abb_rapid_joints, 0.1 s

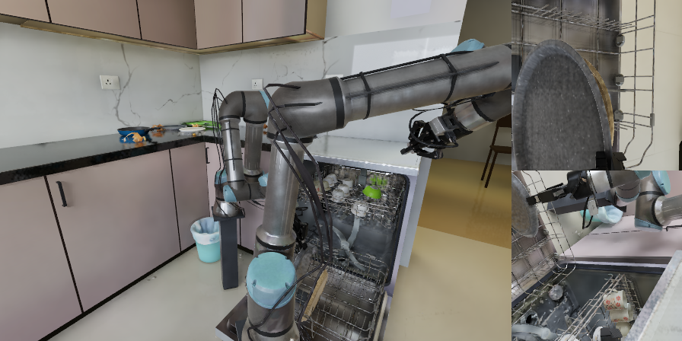R joints 69 -84 72 -46 -48 -43, 487 -237 941, -14 76 -63, -11 62 77, 0. L joints 1 -75 143 -186 -70 57, 238 -75 532, 36 -44 -82, 53 -63 57, 6. Camera -158 -838 1115, 24 92 -30, 97 -26 0
T_ROB_R: MoveAbsJ [69.4,-84.2,72.0,-45.8,-48.5,-43.1], vmax, fine, tool0;
T_ROB_R: g_MoveTo 0.0;
T_ROB_L: MoveAbsJ [1.4,-75.1,142.7,-186.2,-69.5,57.1], vmax, fine, tool0;
T_ROB_L: g_MoveTo 6.4;

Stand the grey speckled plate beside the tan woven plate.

T_ROB_L: MoveAbsJ [1.0,-70.4,143.3,-191.4,-69.5,57.0], vmax, fine, tool0;
T_ROB_L: g_MoveTo 0.0;
